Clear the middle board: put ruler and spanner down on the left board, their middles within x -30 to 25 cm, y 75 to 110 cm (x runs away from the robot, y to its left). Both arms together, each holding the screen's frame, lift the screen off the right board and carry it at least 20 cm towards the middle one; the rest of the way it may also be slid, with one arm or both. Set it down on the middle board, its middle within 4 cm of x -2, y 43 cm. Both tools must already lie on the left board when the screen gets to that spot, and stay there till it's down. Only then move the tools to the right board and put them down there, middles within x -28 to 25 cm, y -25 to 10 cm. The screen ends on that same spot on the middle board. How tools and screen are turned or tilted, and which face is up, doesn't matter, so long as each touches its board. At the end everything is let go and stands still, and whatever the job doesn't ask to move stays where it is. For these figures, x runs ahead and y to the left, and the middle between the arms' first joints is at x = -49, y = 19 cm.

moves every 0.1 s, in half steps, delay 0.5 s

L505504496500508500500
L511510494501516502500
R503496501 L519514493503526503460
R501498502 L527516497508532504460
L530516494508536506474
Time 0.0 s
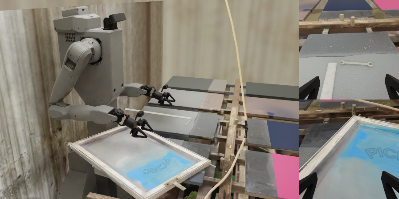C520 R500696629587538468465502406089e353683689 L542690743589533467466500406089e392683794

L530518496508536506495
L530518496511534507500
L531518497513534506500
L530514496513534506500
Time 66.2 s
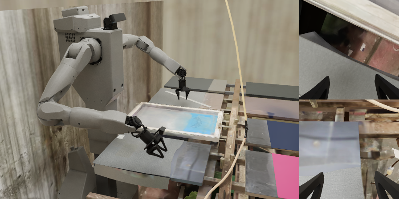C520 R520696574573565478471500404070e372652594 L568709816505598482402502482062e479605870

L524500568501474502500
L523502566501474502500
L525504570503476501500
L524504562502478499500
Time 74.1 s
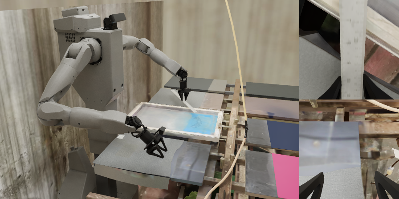C520 R520696574573565478471500404070e372652594 L568710805505599484403501477030e481611867

L469504426499518503490
L481494428498518501490
L489486427497516499490
L492484424497516497490
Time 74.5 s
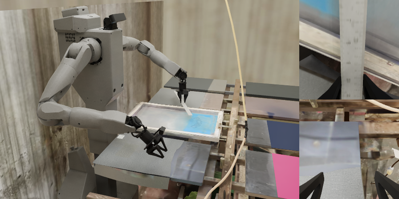C520 R520696574573565478471500404070e372652594 L566708792505598483401504489030e484616864

L488488430497516499490
L485490427497518499490
L484490425497518499490
L487488428497516499490
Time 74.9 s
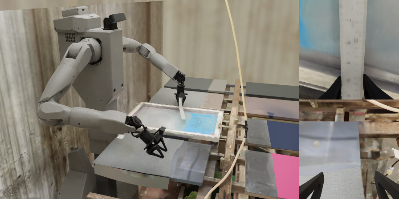C520 R520696574573565478471500404070e372652594 L559710779500599483400501502030e486622860

L486488424497516499490
L488486424497518499490
L489486427497516499490
L488486426497516497490e518534462
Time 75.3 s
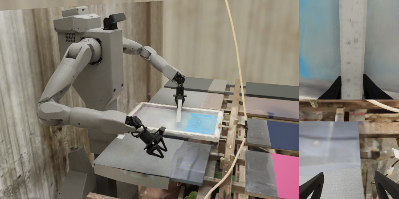C520 R520696574573565478471500404070e372652594 L555711766498599483401501514030e490627855

L486488424497518497490e519534459
L484490425496518499490
L476494426497518503490
L486490424497518499490
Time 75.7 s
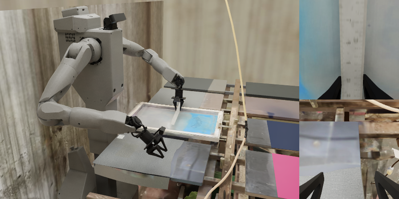C520 R520696574573565478471500404070e372652594 L551710752496599483403500526030e495632849

L493486426497516497490
L488486426497516499490
L487488426497518499490
L488488430497518499490
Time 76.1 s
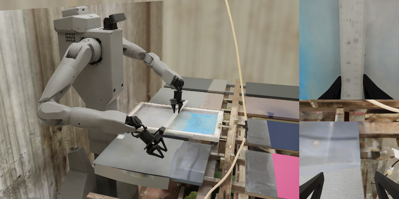C520 R520696574573565478471500404070e372652594 L546711739493598484408499538030e499638841

L487488426497518499490
L488488426497518499490e520524442
L489488427497516499490e516524443
L484490425496516499490
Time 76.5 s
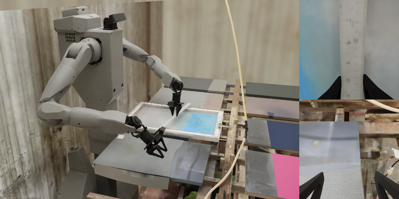C520 R520696574573565478471500404070e372652594 L543710726492599485413501549030e503642832

L482492426498518501490
L488490430498516501490
L488488426497516499490
L486488424497518499490
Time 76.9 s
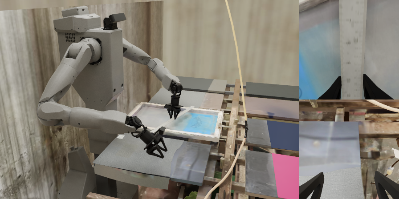C520 R520696574573565478471500404070e372652594 L539710712491599486420501560030e508646822

L487488428497518499490
L485488427496518501490
L486488424497518499490
L487490428497516499490
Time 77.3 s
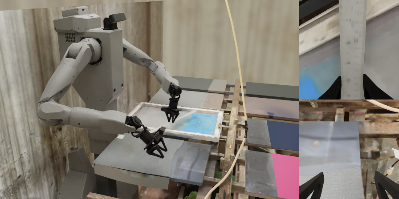C520 R520696574573565478471500404070e372652594 L535710699488598487428500569030e511649810

L484488425497516499490
L482488426498518501490
L487488428498516501490
L485488427498516501490
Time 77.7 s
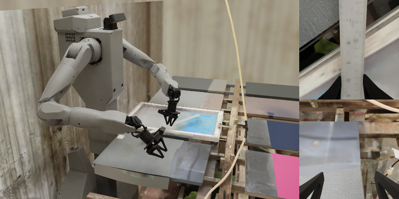C520 R520696574573565478471500404070e372652594 L531710686487598488438501578030e514650798

L484490425497518499490
L485490429497518499490e512484432
L482488426498518501490e511480430
L486484424498516501490
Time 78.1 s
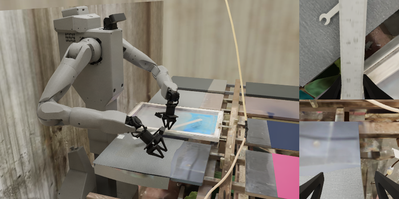C520 R520696574573565478471500404070e372652594 L527710673485598490448501585030e516651785

L488484426496516499490
L482490426496518499490
L480498426498518501490
L482500430500516500490
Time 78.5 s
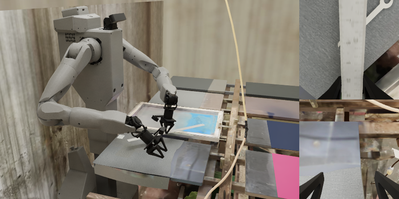C520 R520696574573565478471500404070e372652594 L522711660484598493460500592030e517650771

L484506438498512501490
L488514449498510501490e492488448
L495520462498508501490e493490458
L498514471498506501490
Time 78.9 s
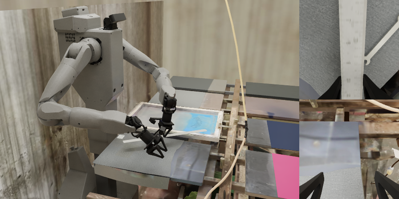C520 R520696574573565478471500404070e372652594 L519711646483598494471501596030e516648758

L499508473498504501490
L500502481
L500504489
L502508495
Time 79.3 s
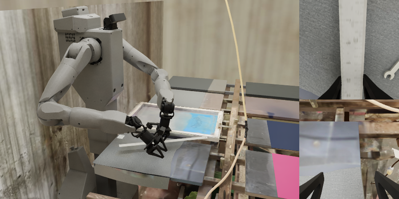C520 R520696574573565478471500404070e372652594 L516715637483598496480501598030e514648747

L503512497
L503512497
L499506496
L499506496
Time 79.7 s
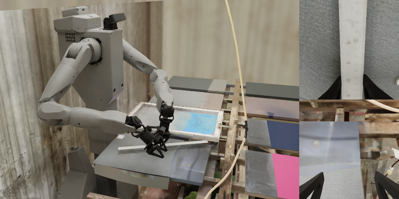C520 R520696574573565478471500404070e372652594 L515717634483598496482501598030e512647742

L501508497
L501504497498500501526
L501500497498500501526
L501496497498498501523
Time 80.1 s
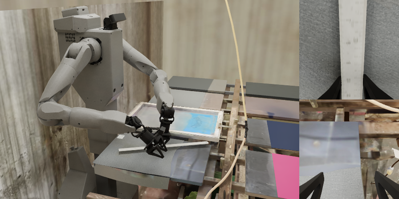C520 R520696574573565478471500404070e372652594 L516719633483599496482501598030e512648742

L501496497498498501505
L502498499
L504498499
hold
